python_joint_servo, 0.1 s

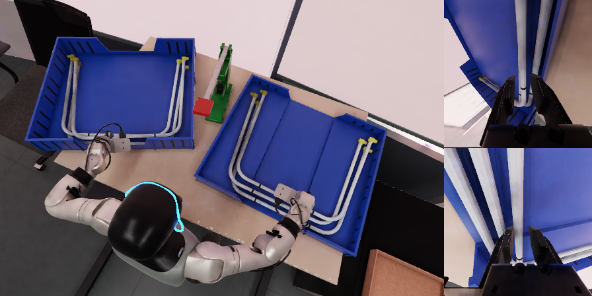R joints -47 -57 19 48 -35 -12 69, 327 -349 32, 24 -7 -97, 97 -6 25, 25. L joints 18 70 13 -15 20 33 -42, 236 394 65, 55 33 -76, -70 -32 -64, 23. Camera 20 -142 964, 38 14 -92, 43 -90 4
right.servo_j([-0.824, -1.002, 0.339, 0.833, -0.604, -0.211, 1.210])
right.gripper.move(0.025)
left.servo_j([0.306, 1.217, 0.235, -0.260, 0.351, 0.574, -0.739])
left.gripper.move(0.023)

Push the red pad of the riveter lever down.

right.servo_j([-0.867, -0.975, 0.362, 0.919, -0.627, -0.252, 1.184])
right.gripper.move(0.008)
left.servo_j([0.314, 1.258, 0.346, -0.335, 0.292, 0.386, -0.756])
left.gripper.move(0.017)
